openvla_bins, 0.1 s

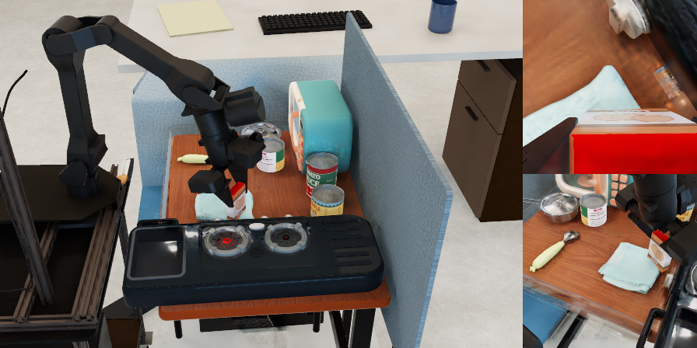R -49 41 1235, 28 86 42, -48 51 -71, 44. Camera 820, 0 -81 -58

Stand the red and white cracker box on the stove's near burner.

128 123 124 128 128 128 100
